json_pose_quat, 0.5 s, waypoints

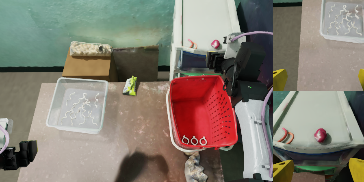R 597 -324 300, 89 -10 -45, -5 -99 11, 70. L 286 349 266, 60 1 -80, 2 -100 0, 89. Camera 153 -1 864, 46 -2 -89, -1 -100 1
{"right": {"position": [0.597, -0.324, 0.300], "rotation": [0.060, 0.853, 0.006, 0.519], "gripper": 0.070}, "left": {"position": [0.286, 0.349, 0.266], "rotation": [0.003, -0.949, -0.010, -0.315], "gripper": 0.089}}

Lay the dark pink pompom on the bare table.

{"right": {"position": [0.626, -0.325, 0.293], "rotation": [0.062, 0.841, 0.002, 0.537], "gripper": 0.068}, "left": {"position": [0.249, 0.350, 0.284], "rotation": [-0.014, -0.936, 0.031, -0.352], "gripper": 0.094}}
